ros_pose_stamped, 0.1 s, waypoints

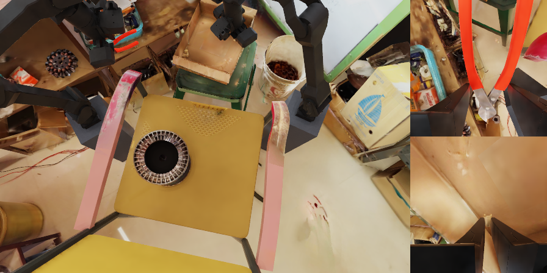R 279 -149 130, -3 -19 -98, 85 51 -13, 5. L 158 248 279, 17 -15 -97, -98 -13 -15, 35. Camera -294 -11 903, 25 -1 -97, -3 -100 0
right_pose: {position: {x: 0.2785, y: -0.1495, z: 0.1303}, orientation: {x: 0.487, y: 0.868, z: -0.093, w: 0.032}}
right_gripper: {position: 0.0047}
left_pose: {position: {x: 0.1584, y: 0.2482, z: 0.2788}, orientation: {x: 0.742, y: -0.660, z: 0.116, w: 0.001}}
left_gripper: {position: 0.0354}

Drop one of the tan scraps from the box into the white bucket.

right_pose: {position: {x: 0.2809, y: -0.1475, z: 0.1306}, orientation: {x: 0.492, y: 0.865, z: -0.088, w: 0.038}}
right_gripper: {position: 0.0000}
left_pose: {position: {x: 0.1587, y: 0.2477, z: 0.2789}, orientation: {x: 0.740, y: -0.663, z: 0.111, w: 0.001}}
left_gripper: {position: 0.0000}
